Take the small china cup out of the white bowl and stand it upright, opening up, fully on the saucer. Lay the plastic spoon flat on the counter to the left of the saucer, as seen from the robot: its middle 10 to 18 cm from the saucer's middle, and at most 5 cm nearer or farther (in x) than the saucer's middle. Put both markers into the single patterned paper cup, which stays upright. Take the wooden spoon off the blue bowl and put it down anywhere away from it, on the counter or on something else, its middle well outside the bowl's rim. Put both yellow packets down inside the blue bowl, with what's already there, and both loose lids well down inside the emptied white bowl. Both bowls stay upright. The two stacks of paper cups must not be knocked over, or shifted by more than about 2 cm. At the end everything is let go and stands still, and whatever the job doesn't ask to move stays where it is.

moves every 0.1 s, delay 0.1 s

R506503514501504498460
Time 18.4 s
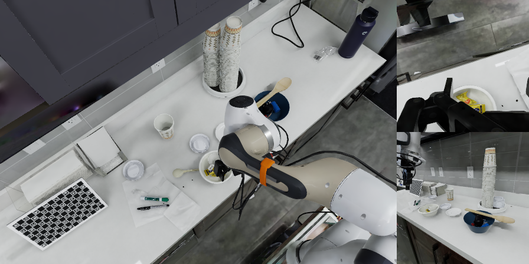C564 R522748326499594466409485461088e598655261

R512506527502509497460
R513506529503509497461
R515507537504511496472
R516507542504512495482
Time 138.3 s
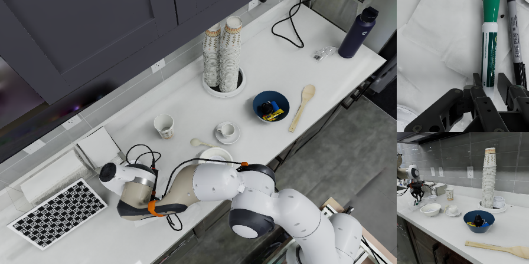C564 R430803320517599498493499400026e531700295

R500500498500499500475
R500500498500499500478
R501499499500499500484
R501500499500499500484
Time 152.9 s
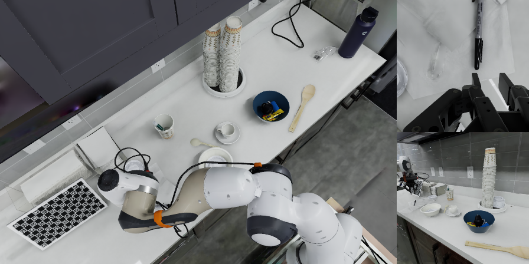C564 R426783308501600499513499401029e539684290

R501498500
R500498500
hold
hold
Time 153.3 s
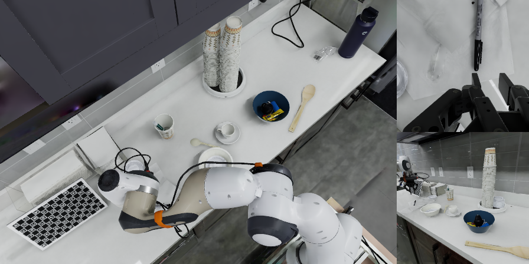C564 R426783308501600500513500401029e540684290

hold
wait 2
R498516502
R498531503500499501500
R498530503
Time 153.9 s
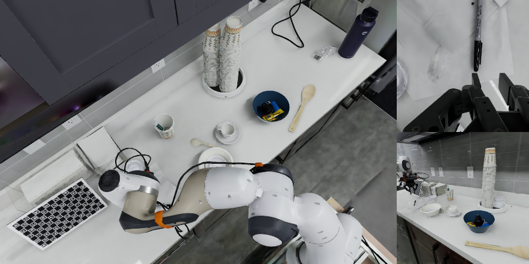C564 R426784308501600500513500401029e540684290

R496539504
R494544505500498501500
R493544504
R493542503
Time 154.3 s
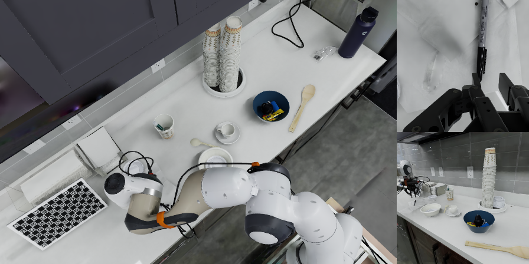C564 R427795309500600500514500401029e538686291

R493533503
R493524503
R493514502500500501491
R493508502501500501491
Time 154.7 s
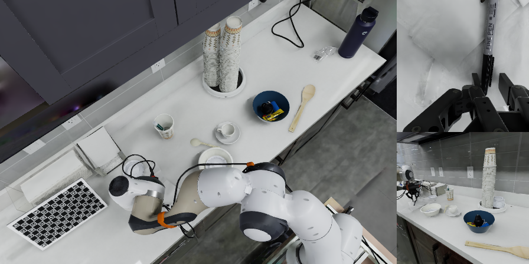C564 R427803309500600499515499401027e536690293

R494505502501500501494
R494505502
R495505502
R495505502
R495505502
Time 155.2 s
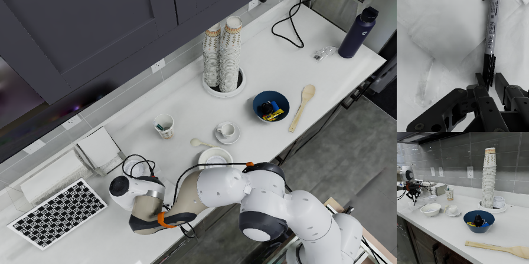C564 R427803309500600499515499401020e536690293

R495504501
R496503500
R496501501
R496499501
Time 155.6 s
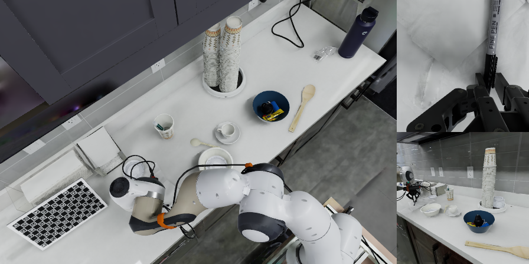C564 R426804309499600500515500401020e535691292

R497500501
R499500501500500499481
R500500500500500499481
R501500500500500499484
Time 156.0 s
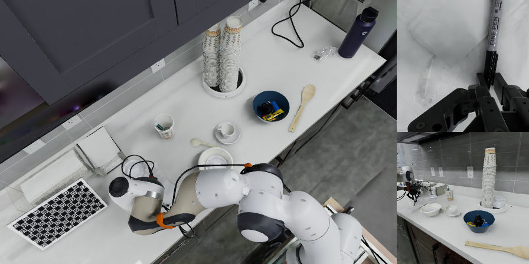C564 R425804309499600500515500401016e535691292

R502500500500500499486
R503500500500500499486
R503500500500500499486
R503500500
R503500500
R502500500
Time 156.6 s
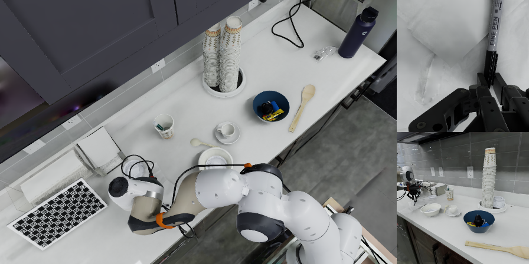C564 R425804309499600500515500401015e534691292

hold
R501486500499499501490
R501473501498499502490
R503455511495497509490
R505440519492496515490
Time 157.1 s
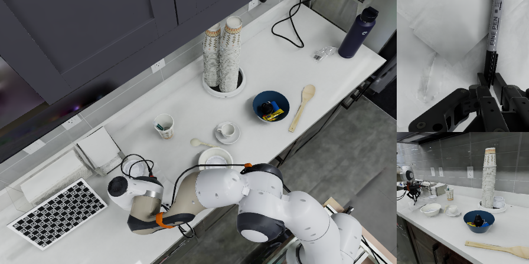C564 R424801310498600500515501401015e537689294

R510433530489494521490
R515432537489494525490
R519437540490494526490
R520441540491494526490
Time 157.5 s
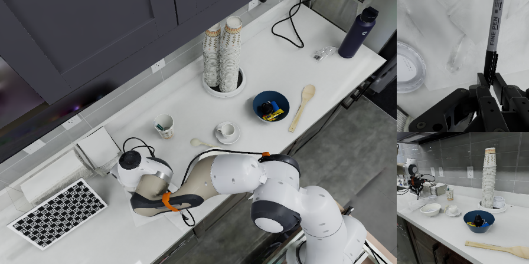C564 R424782323477597489520493402015e547682299

R519444540492494526490
R517446540492494527490
R516447543493495527490
R515448546494495527490
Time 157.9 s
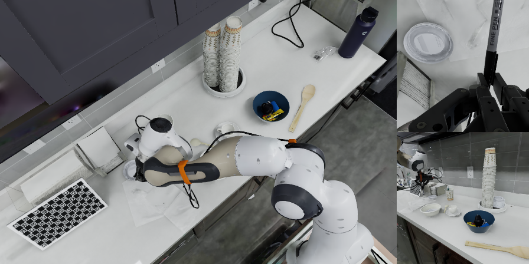C564 R428768336458588478527489404015e559676304

R514449549495496528490
R513450549495496528490
R511452550494496528490
R509454552493496528490
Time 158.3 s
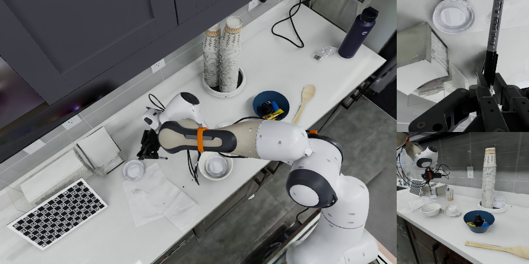C564 R432753352438573471533491406015e570676310

R504458550494496526490
R502463548494497525490
R499466544494497524490
R499471544494498523490
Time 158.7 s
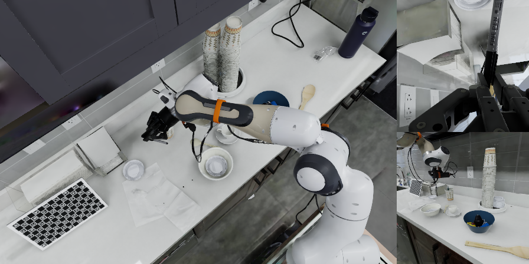C564 R436744367425557465538493408015e577680318

R499474543495498522490
R499478540496499521490
R499480535496499519490
R498482524497500515490
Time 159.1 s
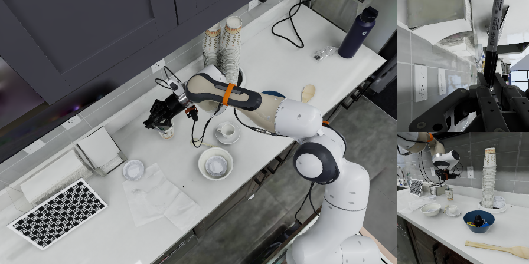C564 R438740378418542461541495409015e579688326

R498485520498500513490
R498486517499501511490
R499488517499501511490
R499488516499501510490
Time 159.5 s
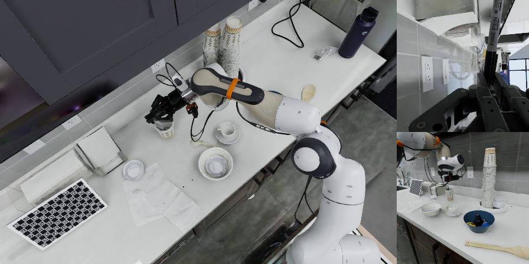C564 R438740384415535459542496409015e580694331

R500489515499501510490
R500489514499501510490
R500489514499501509490
R500489514499501509490
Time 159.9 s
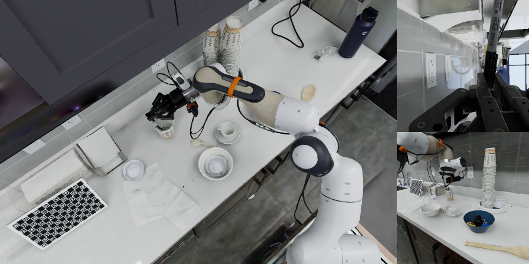C564 R438741387414531459542497409015e580698333

R500487512499501508490
R499487509500501507490
R499486506500501506490
R498486505500501506490
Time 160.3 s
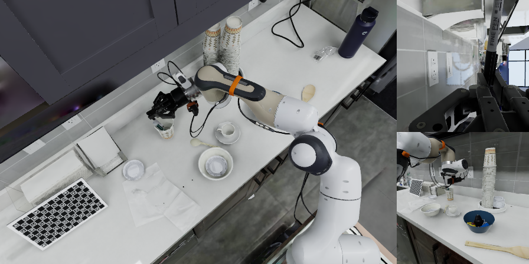C564 R439742389413528458543497410015e580700334

R499486505500501505490
R499486505501501505490
R500489504501501504490
R500493503500501503490
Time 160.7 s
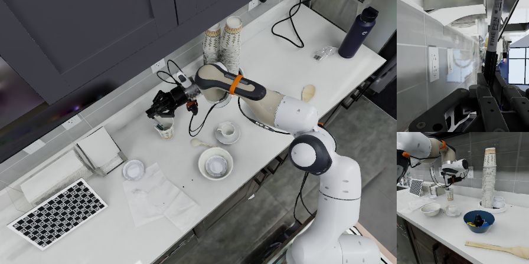C564 R438740389413526459543499409015e580701334

R501497501
hold
hold
hold
